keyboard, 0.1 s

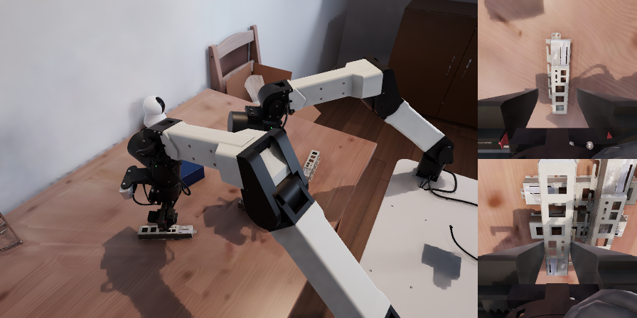R 41 563 580, -13 97 -20, 85 0 -53, 28. L -170 574 494, -15 99 0, 3 1 -100, 51. Camera 628, 0 62 78, 100 0 0

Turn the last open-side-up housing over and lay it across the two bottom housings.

R> x28
